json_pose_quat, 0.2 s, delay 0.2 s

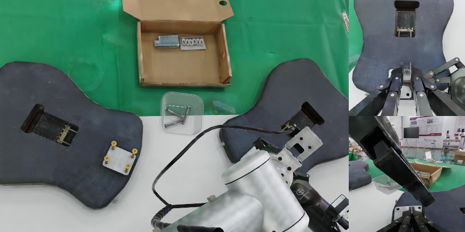R 325 -189 62, 80 50 -34, 54 -84 0, 0. L 338 -205 104, 37 -48 -80, -79 -61 0, 12. Camera 136 198 885, 35 -19 -92, -8 -98 18
{"right": {"position": [0.325, -0.189, 0.062], "rotation": [0.160, -0.784, -0.230, -0.554], "gripper": 0.000}, "left": {"position": [0.338, -0.205, 0.104], "rotation": [0.141, 0.851, -0.419, 0.284], "gripper": 0.012}}

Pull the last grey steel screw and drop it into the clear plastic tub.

{"right": {"rotation": [0.159, -0.785, -0.229, -0.554]}, "left": {"position": [0.359, -0.171, 0.145], "rotation": [0.144, 0.858, -0.405, 0.282], "gripper": 0.000}}
